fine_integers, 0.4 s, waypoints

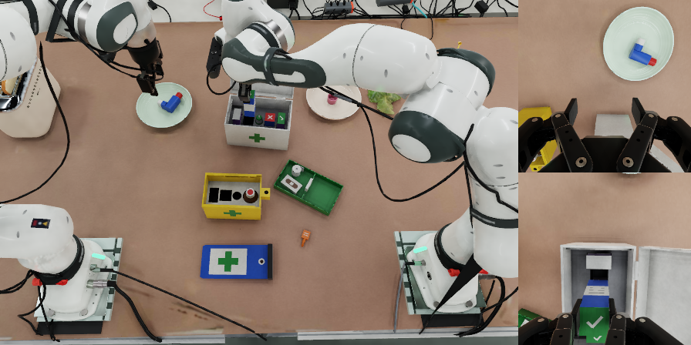R 454 28 202, 0 -1 -100, 99 -13 0, 33. L 458 285 259, -1 0 -100, 99 -13 -1, 74. Camera -231 7 1070, 44 -1 -90, -3 -100 0
45379,2834,20194,23600,20653,-70,3278,45797,28468,25857,-23571,-20732,109,7356

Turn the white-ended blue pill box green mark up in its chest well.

45283,3151,17691,23684,20650,-68,0,45799,28471,25857,-23669,-20778,129,7365
